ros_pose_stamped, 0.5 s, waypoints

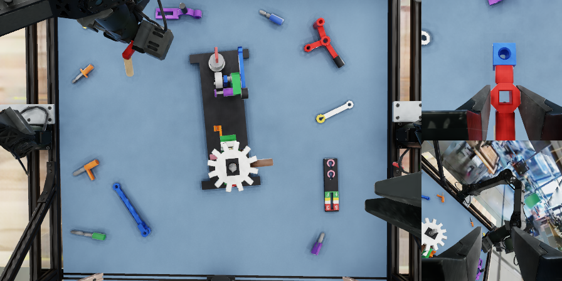R -53 -145 457, 13 95 -29, 64 15 76, 28. L 218 188 86, 2 -1 -100, -41 -91 0, 24. Camera 4 2 697, -2 3 -100, 0 -100 -3
right_pose: {position: {x: -0.0527, y: -0.1450, z: 0.4568}, orientation: {x: -0.310, y: -0.741, z: -0.575, w: 0.154}}
right_gripper: {position: 0.0277}
left_pose: {position: {x: 0.2176, y: 0.1883, z: 0.0858}, orientation: {x: 0.978, y: -0.210, z: 0.009, w: 0.001}}
left_gripper: {position: 0.0239}

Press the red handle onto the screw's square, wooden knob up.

right_pose: {position: {x: -0.0528, y: -0.1451, z: 0.4568}, orientation: {x: -0.310, y: -0.741, z: -0.576, w: 0.154}}
right_gripper: {position: 0.0280}
left_pose: {position: {x: 0.2119, y: 0.1640, z: 0.0981}, orientation: {x: 0.980, y: -0.192, z: 0.048, w: 0.030}}
left_gripper: {position: 0.0000}
